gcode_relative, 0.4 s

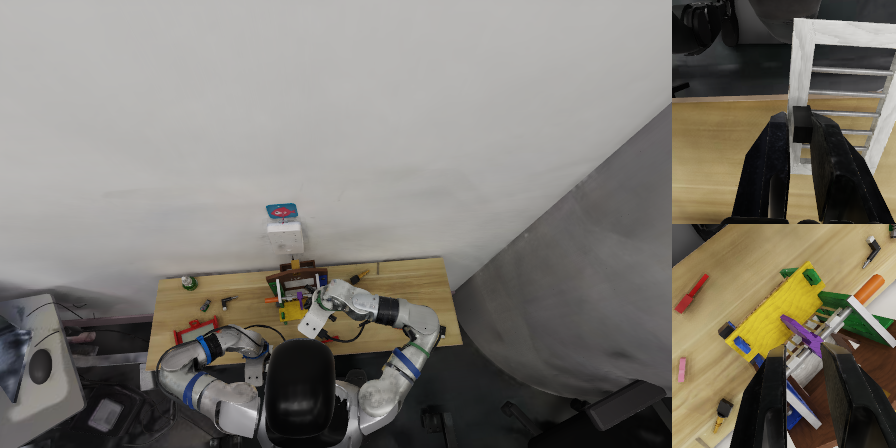R 233 7 267, 2 42 -91, 48 79 38, 17. L 122 144 72, -15 -14 -98, 6 99 -15, 10. Camera 30 -40 1205, 43 -2 -90, -1 -100 2

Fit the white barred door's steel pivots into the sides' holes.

T1 G91 G1 X0.0 Y0.0 Z0.0 A0.0 B0.0 C0.0 S17.4
T2 G91 G1 X27.4 Y24.8 Z15.7 A-0.2 B2.3 C33.8 S0.0
